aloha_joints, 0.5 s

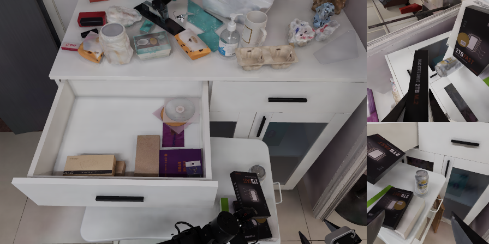R joints -28 36 41 -26 -58 -20, 254 -278 209, 84 48 -26, 50 -87 0, 88. L joints -61 83 79 -13 -15 102, 270 -87 232, 61 -65 -45, -11 49 -86, 22. Camera -33 71 1076, 58 8 -81, 13 -99 0
[-1.072, 1.455, 1.370, -0.233, -0.259, 1.777, 0.25, -0.494, 0.630, 0.710, -0.449, -1.012, -0.349, 1.00]

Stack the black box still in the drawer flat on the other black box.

[-1.156, 1.558, 1.162, 0.064, -0.273, 1.721, 0.00, -0.494, 0.630, 0.710, -0.449, -1.012, -0.349, 1.00]
